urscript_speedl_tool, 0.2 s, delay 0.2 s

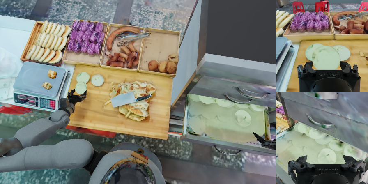R 600 853 121, -31 61 73, 91 -3 41, 102. L -399 1141 425, 14 57 81, 99 0 -17, 77. Camera 1254, 0 94 34, 100 0 0

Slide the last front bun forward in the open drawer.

speedl(in_tool([-0.059, 0.020, 0.084, 0.11, -0.16, -0.10]), a=5) # right
rq_move(0) # right
speedl(in_tool([-0.077, -0.029, 0.060, 0.05, 0.00, -0.03]), a=5) # left
rq_move(66) # left
